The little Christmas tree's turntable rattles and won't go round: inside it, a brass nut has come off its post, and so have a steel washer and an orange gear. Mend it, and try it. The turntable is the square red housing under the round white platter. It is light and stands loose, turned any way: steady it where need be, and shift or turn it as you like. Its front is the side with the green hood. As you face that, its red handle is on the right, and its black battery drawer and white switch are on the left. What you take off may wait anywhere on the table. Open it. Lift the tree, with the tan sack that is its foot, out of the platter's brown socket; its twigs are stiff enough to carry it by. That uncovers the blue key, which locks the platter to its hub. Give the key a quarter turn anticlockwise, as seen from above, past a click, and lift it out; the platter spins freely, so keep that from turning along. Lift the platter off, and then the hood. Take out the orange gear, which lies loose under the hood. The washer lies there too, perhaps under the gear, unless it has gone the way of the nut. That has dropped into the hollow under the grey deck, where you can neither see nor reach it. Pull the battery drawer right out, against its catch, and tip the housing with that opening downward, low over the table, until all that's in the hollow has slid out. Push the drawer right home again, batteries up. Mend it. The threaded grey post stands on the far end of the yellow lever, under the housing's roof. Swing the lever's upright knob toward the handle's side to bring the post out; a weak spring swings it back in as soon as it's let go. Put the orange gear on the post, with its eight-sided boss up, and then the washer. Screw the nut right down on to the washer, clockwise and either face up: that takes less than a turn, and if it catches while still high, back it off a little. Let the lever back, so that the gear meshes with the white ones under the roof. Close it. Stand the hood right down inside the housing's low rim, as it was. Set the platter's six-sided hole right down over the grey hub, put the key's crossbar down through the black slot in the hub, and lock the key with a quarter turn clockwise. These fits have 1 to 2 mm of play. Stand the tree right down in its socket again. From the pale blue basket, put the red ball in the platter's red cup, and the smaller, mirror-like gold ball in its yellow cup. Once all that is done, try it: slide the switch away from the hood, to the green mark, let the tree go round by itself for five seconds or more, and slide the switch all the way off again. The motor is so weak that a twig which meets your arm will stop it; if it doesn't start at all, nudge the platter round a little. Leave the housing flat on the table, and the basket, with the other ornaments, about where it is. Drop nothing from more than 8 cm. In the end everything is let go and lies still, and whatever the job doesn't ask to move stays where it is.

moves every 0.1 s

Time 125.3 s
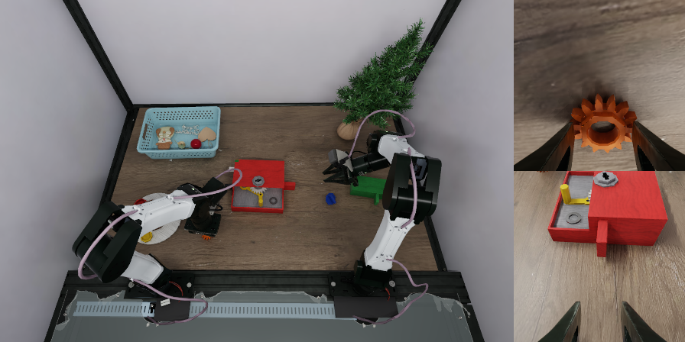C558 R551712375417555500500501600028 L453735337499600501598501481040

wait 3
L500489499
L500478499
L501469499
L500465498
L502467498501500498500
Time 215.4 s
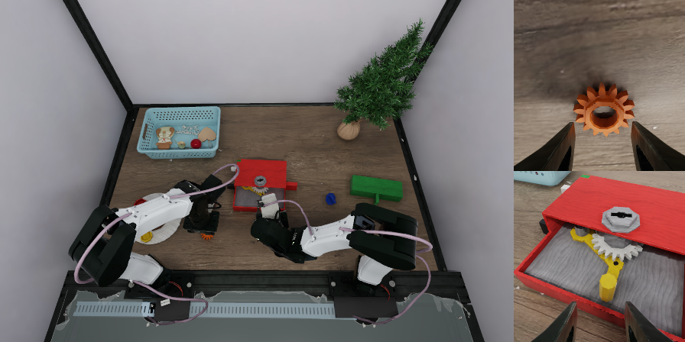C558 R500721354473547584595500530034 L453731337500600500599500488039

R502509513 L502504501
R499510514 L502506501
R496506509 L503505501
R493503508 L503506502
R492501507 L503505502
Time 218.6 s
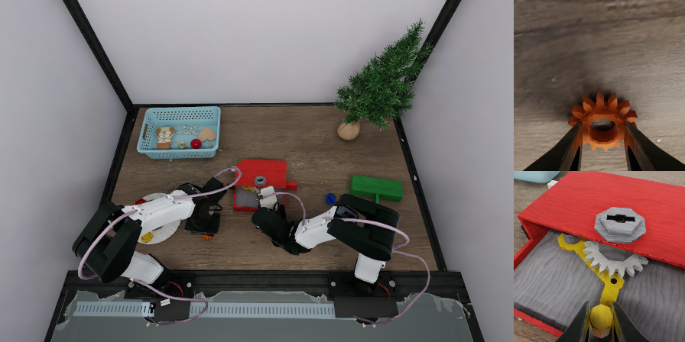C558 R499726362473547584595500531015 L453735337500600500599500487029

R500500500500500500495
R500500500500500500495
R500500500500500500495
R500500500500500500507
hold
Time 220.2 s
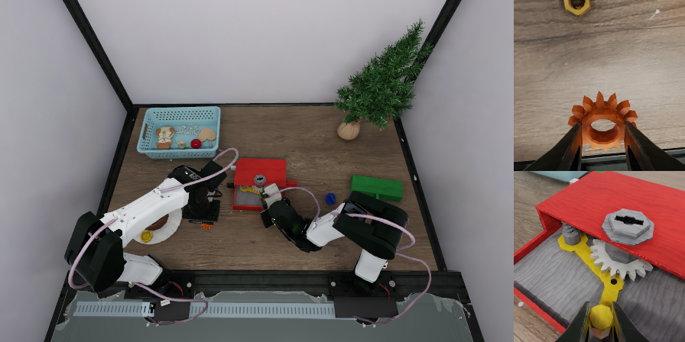C558 R500726363454546576586501552015 L457715340501600501599499487029

R508505496499475498500 L519489518
R508505496499475498500 L525496523498498502500
R506505494499481499500 L519499517
R505505493499483499500 L522499518
R504505492499484499500 L523498521
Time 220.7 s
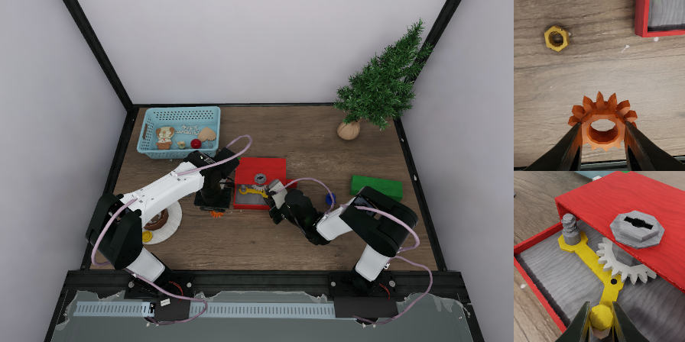C558 R502726365438546564572500569015 L465713349500600499599500488029

R505505493499483498500 L531497529501497500500
R504505492499486499500 L525498523
R504505492499486499500 L524499521501497500500
R504505492499486498500 L522498520
R504505493499485498500 L525497523
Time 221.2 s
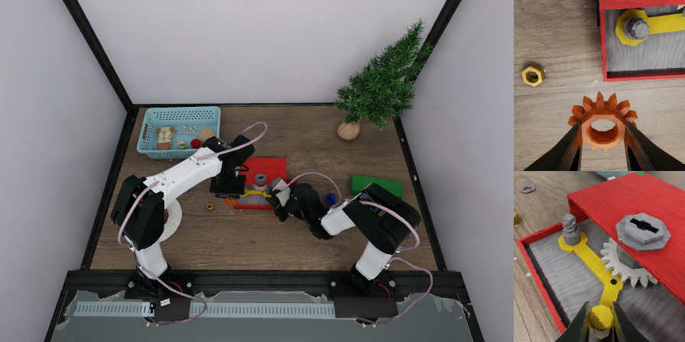C558 R504726365430546554561500579015 L476713359501600501599499490029

R503505493499487498500 L521499519500498501500
R502505493498487498500 L516499513
R502505493499487498500 L511499509499498502500
R502505493499489498500 L507499505
R501505493499488499500 L504501503
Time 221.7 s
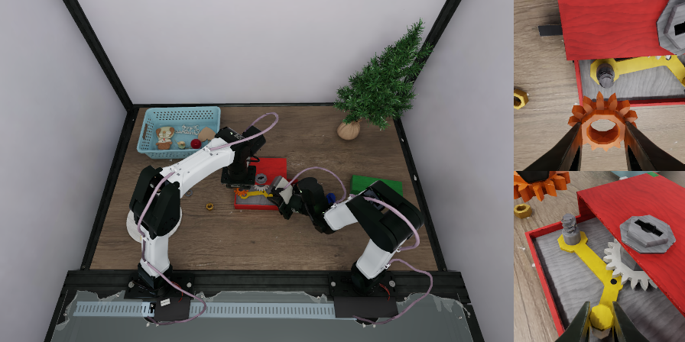C558 R505726366424546546552500585015 L482712366501600501600499491029

R501505494499487499500 L502502501
R501505494499485499500 L502503500
R502505494499485498500 L502505500
R501505494499488498500 L501507500
R500505493498492499500 L501509500
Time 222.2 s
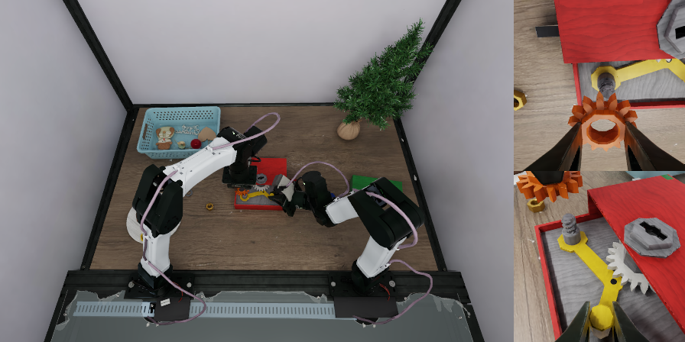C558 R506726366419546537542500591015 L483713366500600500600500491029

R500505493499494499500 L500511499
R499505493499496499500 L500513499
R499505493498496499500 L500514498
R499504493498496499500 L499514497
R499504493498497499500 L498512497
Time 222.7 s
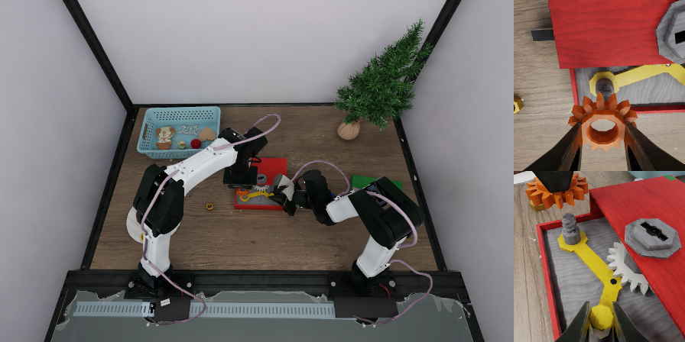C558 R506726366419546535540500592015 L484715367501600501600499491029

R499504493498497499500 L498510497
R500504494 L498509497
R501504495 L497509496
R501504495 L497509496
R501504495 L497508497
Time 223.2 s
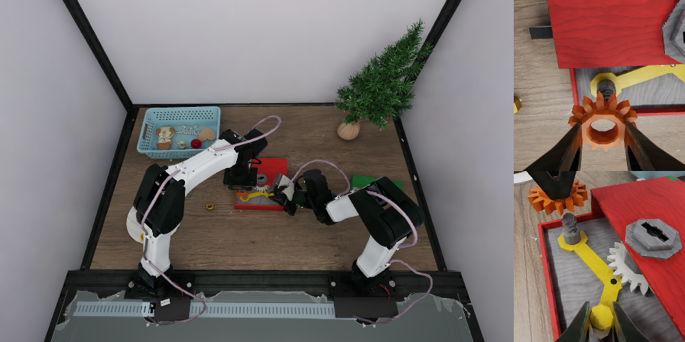C558 R506726366418546535539499592015 L483717366500600500600500491029

R501504495 L499504499
R501504495
R501504495
R501504495
R501504495
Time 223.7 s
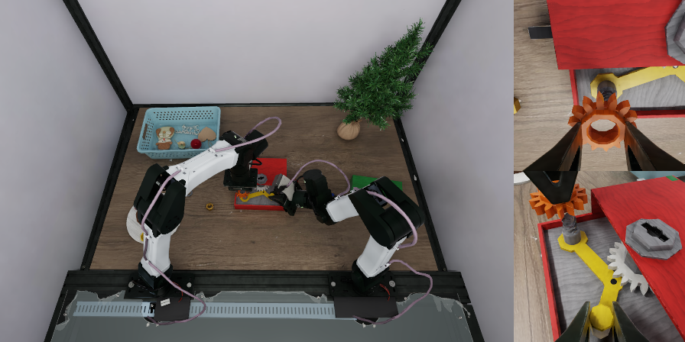C558 R506726366418546535539499592015 L483717366500600500600500492029

R501504496
R501504496
R501504496
R501504496
R501503496
R500503497
R500502497
R500503498
R500503498
R500502498
R500502498
R500502498
R500502498
R500502498
R500502498
R501502498
R501502498
R501502499 L501500500500499500500
R500502500 L502500501
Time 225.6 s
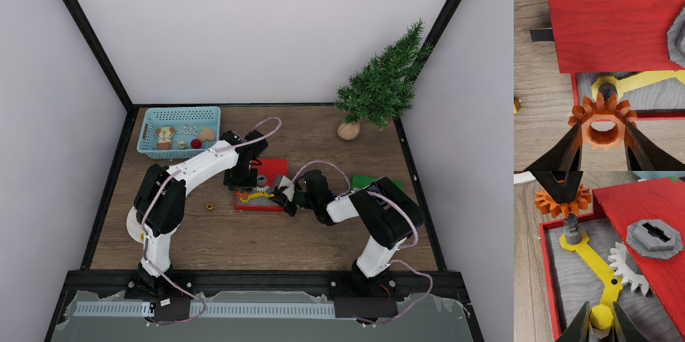C558 R506726365418546534538500593015 L483717366500600500600500492029

R500502500 L504501501500498500500
R500502500 L505500502
R500502500 L505500503
R500502500 L505500504
R500502500 L505501505502498498500
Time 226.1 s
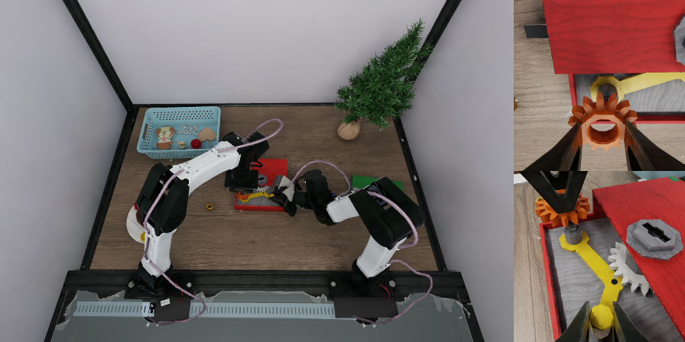C558 R506726365418546534538500593015 L483719366498600499600502493029

L505503504502498498500
L504505504
R500502500 L504508503
R500502500 L504508504
R500502500 L504509504
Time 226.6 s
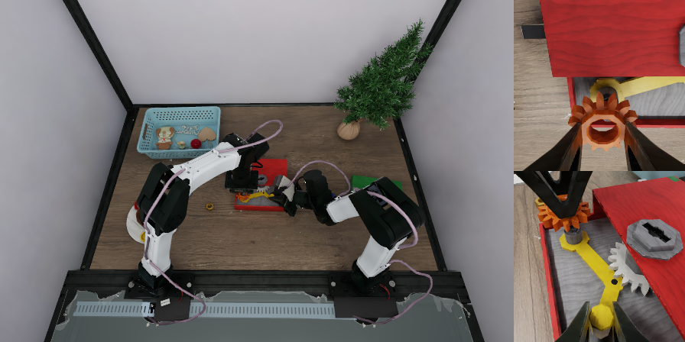C558 R506726365418546534538500593015 L483720366498600499600502494029

L504508504
R500502500 L504508504
R500502500 L504508503
R500502500 L504508504
R501502500 L504508503
R500502500 L504508503
R501502500 L504508503
R501502500 L504508503
L504508503
R500502500 L504508503
L504508503
L504508503
L504508503
L505509503
L504509503
L504510503
L505510503
L505511503
L505511503
L505511503
L505511503
L505511503
L505511503
R501502501 L505511503
R501502500 L505511503
L505511502
L505511502
L505511503
L505511502
L505511502
L505511502
L505511503
L505513503
L505515503
L505516503
L505518503
L505520503
L505521503
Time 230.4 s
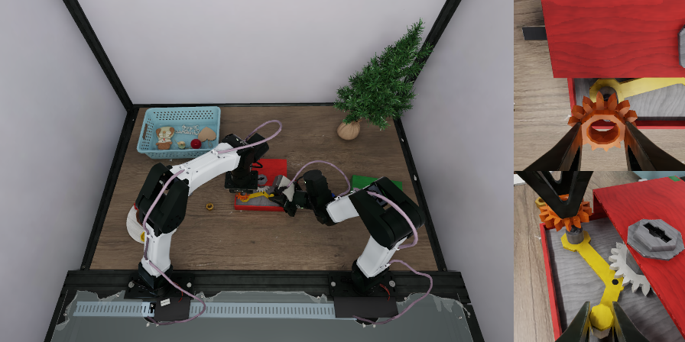C558 R506726365418546534538500593015 L483720366499600500600501494029

L505523503
L505524503
L505526503
L505528504
L505527503
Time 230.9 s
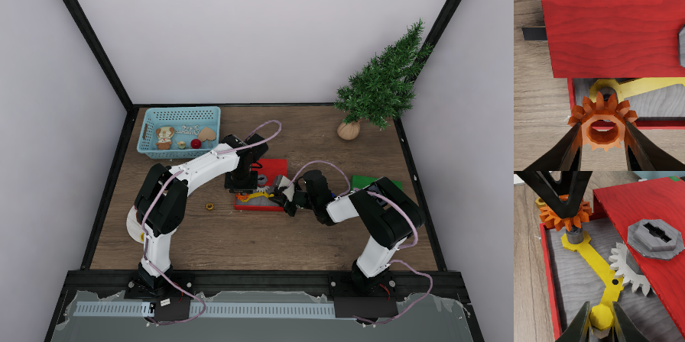C558 R506726365418546534538500593015 L483721366500600501600500494029

L505527503
L505527503
L505527503
L505527503
L505527503
L505527503
L505527503
L505527503
L505527503
L505527503
L505527503
L505527503
L500500500500500500500
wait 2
R501502501
L500498500
L500495500
R501502501 L501494500
L502493502
L503491503
L504490503
L504489504499500499500
L505489505
L505489505
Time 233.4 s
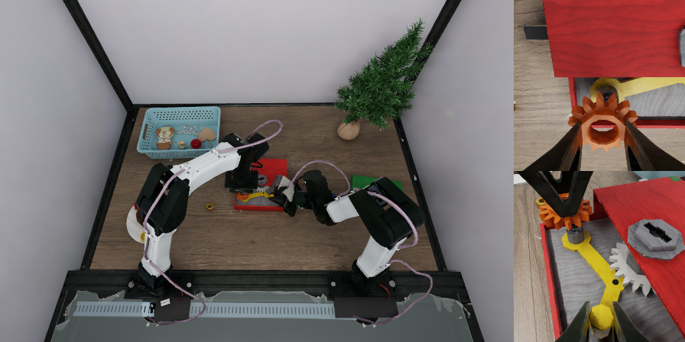C558 R506726365418546534538500593015 L483720366498600499600502494029

L505490505
L505490504
L506490505
R501502501 L506490506502500497500
L506491505502500497500
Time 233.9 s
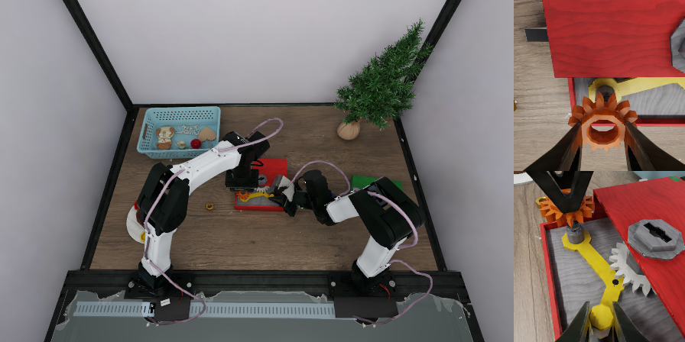C558 R506726365418546534538500593015 L484719367499600500600501494029

L504495503
R501502501 L502498500
L501498500
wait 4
L500500500
L500502500
L500504500
L500505500
R501502501 L499507499
L499508499
L499510499
L498511499
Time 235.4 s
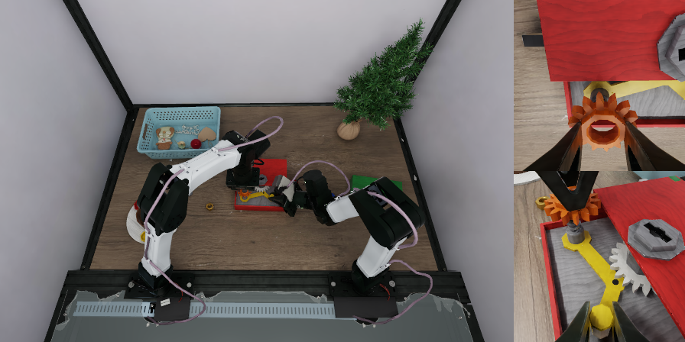C558 R506726365418546534538500593015 L485718368500600501600500494029

L497513498
L497514497
L497515497
L497515497
L497514497
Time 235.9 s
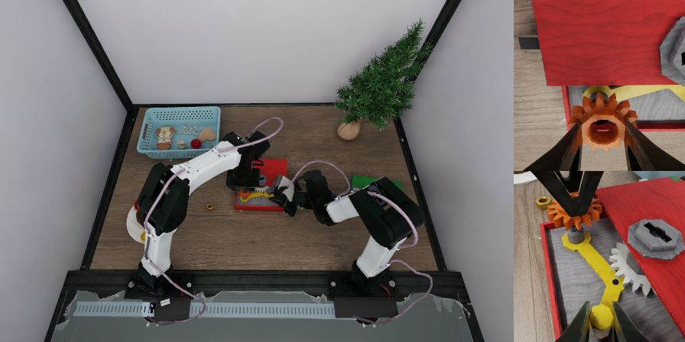C558 R506726365418546534538500593015 L485720368501600502600500494029

L496512497
L497511497
L496510497
L497509497
L498506499
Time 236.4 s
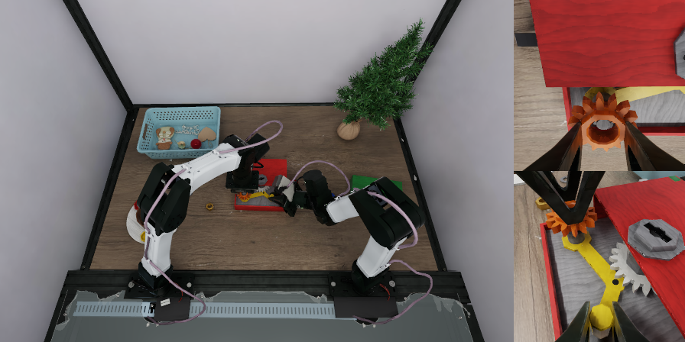C558 R506726365418546534538500593015 L484722367500600501600500494029

R501502501 L500503500
hold
R501502501
hold
hold
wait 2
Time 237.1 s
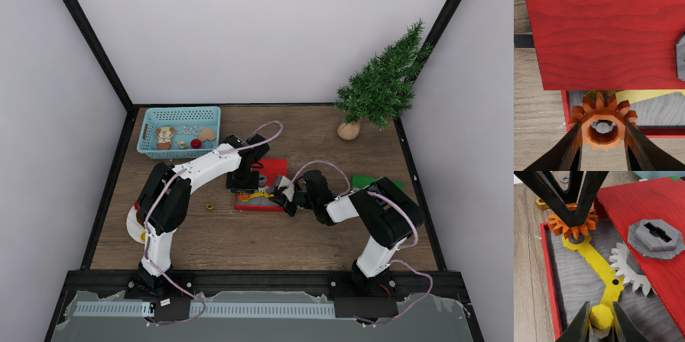C558 R506726365418546534538500593015 L484723367500600501600500494029

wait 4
L500500500
hold
R501502501 L500501500
L500502500
L501503501
L501505501
R501502501 L501506501
L501507501
R501502501 L501506502
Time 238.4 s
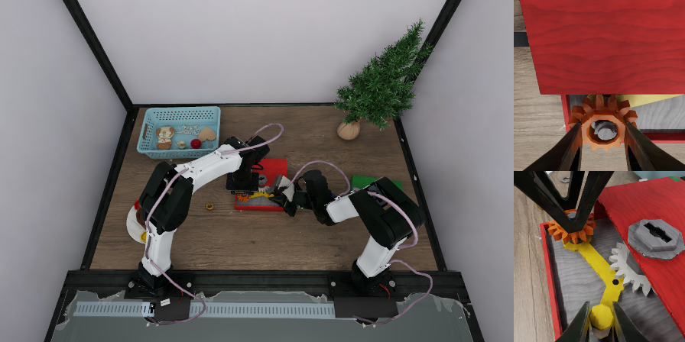C558 R506726365418546534538500593015 L484724367499600500600501494029

R501502501 L502506502
R501502501 L502507502
L502509502
L502511503
L502511503
L502511503
L502511503
L502511503
L502511503
L502511502
L502511503
L502511502
L502511503
L502511503
L502511503
L502511502
L502511502
L502508503
L502505504
L502503504
L503500504
L504500504
L504500504
L504501505
L504501505
L504502505
L505503505
L505504505
L504505505
L504507505
L504508504
L504510504
L503512504
L503512504
R501502501 L503512504
L503512504
L503512504
L503512504
L503512504
L503512504
L503512504
L503512504
L503512504
L503512504
L503512504
L503512504
L503508504
R501502501 L503505504
L503501504
L503498503
L503495503
L502492503
L503492503
L504493504
L504494504
L504494505
L504494505
L504494505
L504494505
L504494504
L504494504
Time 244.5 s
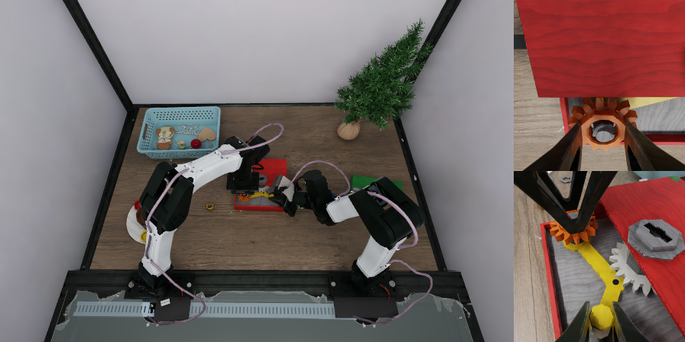C558 R506726365418546534538500593015 L484724367499600500600501494029

L503495503
L502496502
L501498501
hold
hold
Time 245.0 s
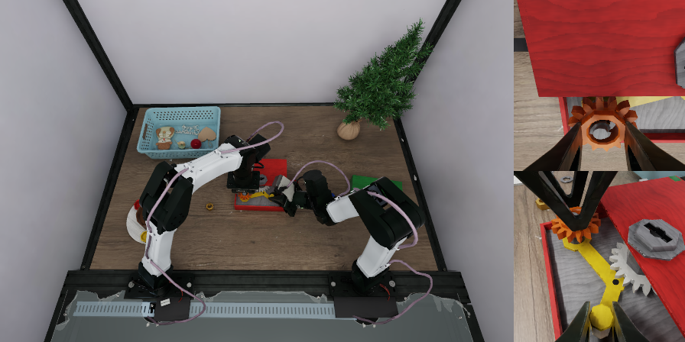C558 R506726365418546534538500593015 L485723368500600500600500494029

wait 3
L500501500
L500502500
L500503500
L499504499
L499505499
L499507499
L499508499
L499509499
L498511499
L498513499
L498515499
L499516498
L498514498
L499513498
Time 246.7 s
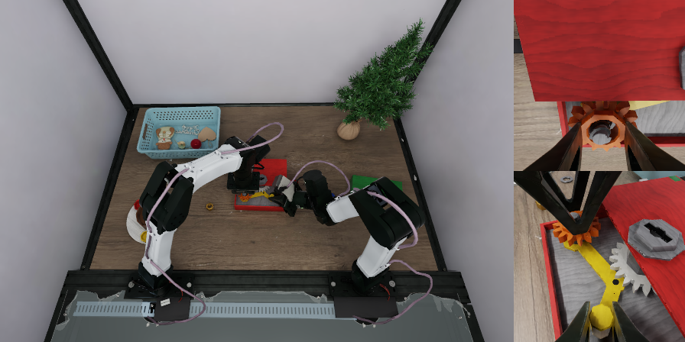C558 R506726365418546534538500593015 L485725368500600501600500494029

L498512499
L498512499
L498512499
L498512498
R501502501 L498512498
L498512498
L498512498
L498512499
L498512499
L498512499
L499512498
R501502501 L499509498
L498505498
L498502499
L498499499
L498496498
L498494498
L498495498
L498495498
L499496499
L499497498
L499497498
L498497498
L498497498
L498497498
L498497498
L499497499
L499497499
L499497499
L499497499
L500497500
L501497500
